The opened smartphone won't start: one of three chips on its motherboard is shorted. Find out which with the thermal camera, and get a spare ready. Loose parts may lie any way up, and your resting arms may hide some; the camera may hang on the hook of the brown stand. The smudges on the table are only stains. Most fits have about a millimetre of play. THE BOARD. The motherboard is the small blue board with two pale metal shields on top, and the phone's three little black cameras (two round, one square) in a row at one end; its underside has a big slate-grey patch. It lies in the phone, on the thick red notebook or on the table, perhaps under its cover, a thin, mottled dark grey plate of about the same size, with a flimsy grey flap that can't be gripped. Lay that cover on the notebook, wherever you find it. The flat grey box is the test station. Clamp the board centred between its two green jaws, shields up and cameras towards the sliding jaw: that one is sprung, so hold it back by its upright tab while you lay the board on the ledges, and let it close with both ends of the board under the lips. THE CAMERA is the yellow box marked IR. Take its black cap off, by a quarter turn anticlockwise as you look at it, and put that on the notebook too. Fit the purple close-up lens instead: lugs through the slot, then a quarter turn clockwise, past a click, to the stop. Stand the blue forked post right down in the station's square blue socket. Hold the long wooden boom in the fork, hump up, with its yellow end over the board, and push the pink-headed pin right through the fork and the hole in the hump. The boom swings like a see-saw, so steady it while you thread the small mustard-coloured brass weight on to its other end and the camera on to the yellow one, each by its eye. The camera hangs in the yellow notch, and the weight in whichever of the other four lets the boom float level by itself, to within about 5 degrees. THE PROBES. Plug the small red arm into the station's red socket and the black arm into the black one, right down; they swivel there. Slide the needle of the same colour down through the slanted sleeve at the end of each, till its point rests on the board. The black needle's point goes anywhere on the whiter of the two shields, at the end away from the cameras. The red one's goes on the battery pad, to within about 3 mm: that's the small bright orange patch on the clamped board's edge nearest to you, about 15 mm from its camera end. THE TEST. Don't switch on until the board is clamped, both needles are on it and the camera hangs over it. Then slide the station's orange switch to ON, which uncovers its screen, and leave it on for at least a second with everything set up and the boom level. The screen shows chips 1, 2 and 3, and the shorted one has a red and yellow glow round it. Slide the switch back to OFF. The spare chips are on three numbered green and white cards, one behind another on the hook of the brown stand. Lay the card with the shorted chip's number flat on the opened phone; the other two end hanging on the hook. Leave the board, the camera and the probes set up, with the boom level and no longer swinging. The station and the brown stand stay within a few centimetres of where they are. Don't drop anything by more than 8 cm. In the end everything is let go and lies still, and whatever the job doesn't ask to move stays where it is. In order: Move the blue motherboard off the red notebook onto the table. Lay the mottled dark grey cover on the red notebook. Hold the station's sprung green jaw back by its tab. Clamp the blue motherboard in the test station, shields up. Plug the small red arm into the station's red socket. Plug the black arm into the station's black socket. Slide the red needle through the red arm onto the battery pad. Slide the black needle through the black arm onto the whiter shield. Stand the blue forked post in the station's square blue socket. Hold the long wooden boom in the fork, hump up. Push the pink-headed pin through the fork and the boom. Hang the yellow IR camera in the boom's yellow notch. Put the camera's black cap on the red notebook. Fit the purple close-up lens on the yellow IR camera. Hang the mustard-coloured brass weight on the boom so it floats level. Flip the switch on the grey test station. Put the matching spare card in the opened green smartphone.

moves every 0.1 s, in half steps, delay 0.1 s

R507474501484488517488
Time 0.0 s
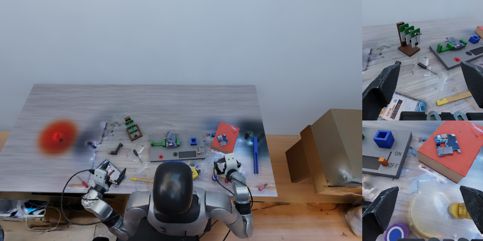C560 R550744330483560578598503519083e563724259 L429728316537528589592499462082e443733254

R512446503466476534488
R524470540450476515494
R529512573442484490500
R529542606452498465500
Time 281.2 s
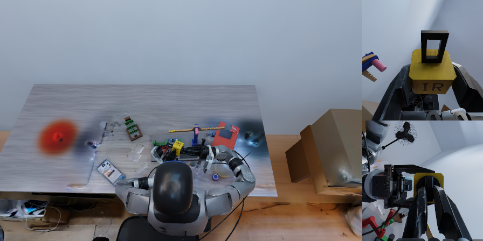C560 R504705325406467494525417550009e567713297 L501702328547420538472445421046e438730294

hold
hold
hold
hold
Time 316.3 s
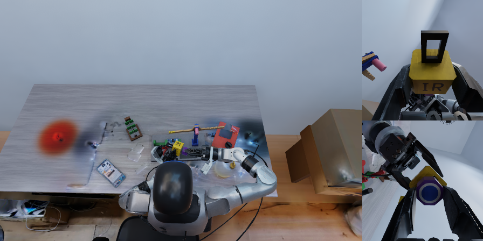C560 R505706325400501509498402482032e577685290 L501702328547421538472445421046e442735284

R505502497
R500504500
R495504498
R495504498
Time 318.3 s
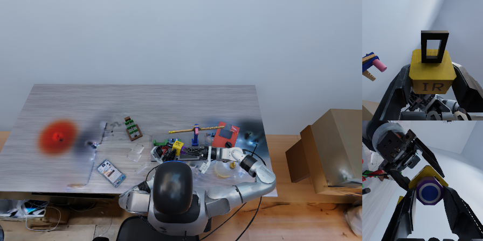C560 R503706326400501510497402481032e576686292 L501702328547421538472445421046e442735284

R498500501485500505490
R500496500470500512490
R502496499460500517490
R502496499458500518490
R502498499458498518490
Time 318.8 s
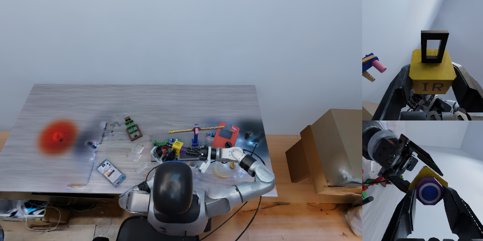C560 R502706326401496510503400497032e576688293 L501702328547420538472446421046e442735284

R500498500459498520490
R502498499457498521490
R503496501456500519490
R503496501458500518490
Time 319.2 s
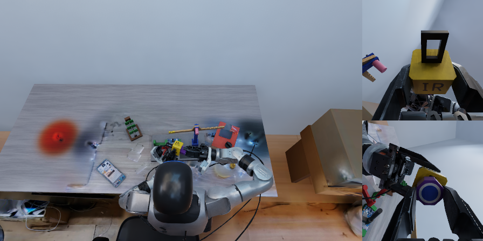C560 R502705325401487512515404525032e576690294 L501702328547420538472446421046e442735284

R501498502456500519490
R501498502456500519490
R501496502456498519490
R503496501457498521490
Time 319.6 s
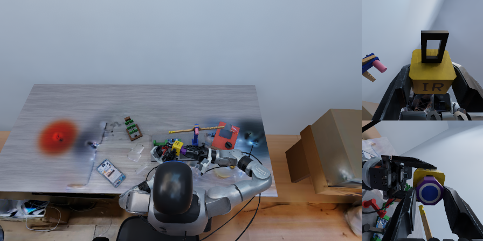C560 R502705325403482515523414545032e575692295 L501702328547420538472446421046e442735284

R503496501457498521490
R502496499459500520490
R500496500459500520490
R500496500457500521490
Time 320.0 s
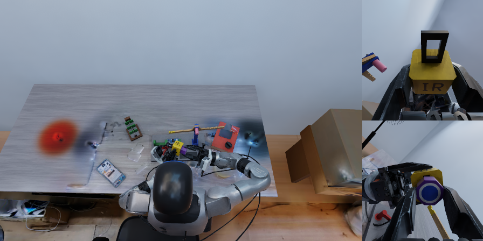C560 R502704325405475520532433567032e575694295 L501702328547420538472445421046e442735284

R500496500457498521490
R502494499457498521490
R502494499457498521490
R502494499455498522490
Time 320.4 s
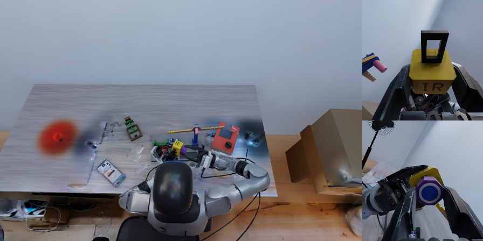C560 R502704325408472526537455581032e575695295 L501702328547420539472445421046e442735284

R500496500455498522490
R500494500455498522490e504512489
R500496500457500521490e504510489
R500494500473500513490
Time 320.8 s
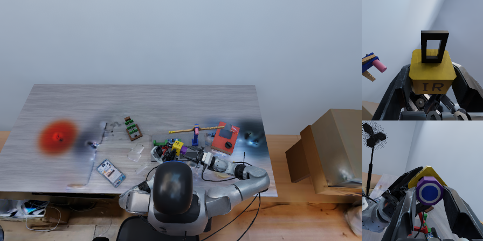C560 R502703325411469532539479590032e575696295 L501702328547420538472445421046e442735284

R500494500487500506490
R501494497494500505490
R500494496496500506490
R500494496
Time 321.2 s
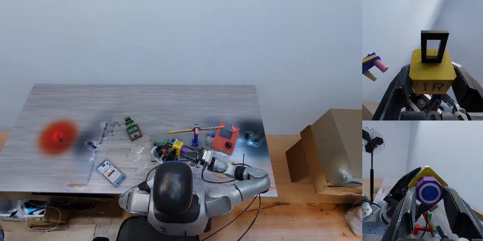C560 R503703326411470535540487591032e575696294 L501703329547421539473445421046e442735284

R500494496
R500494496
R500494496
R500494496
R499496498
R499496498
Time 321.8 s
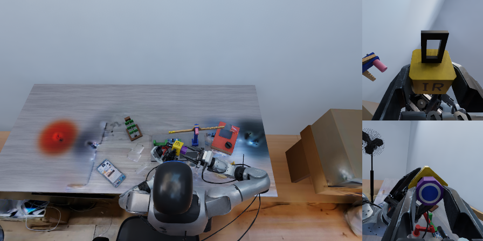C560 R502703325412469535540489591032e575696294 L501702328547420538472445421046e442735284

hold
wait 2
R500498500501500502516
R500498500501500502516
R500498500502500499513
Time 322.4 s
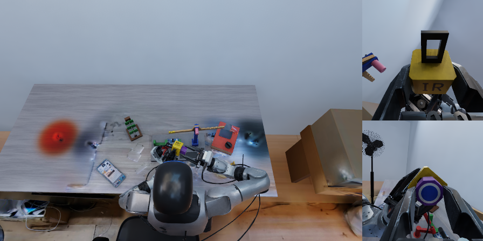C560 R503702325413466536541490591045e575697294 L501702327547420536470447421046e442735284

R499504498502498495500 L496502511
R499506498502498495500 L496502511
R499506498502498495500 L495502509
R499506498502498495500 L496500506
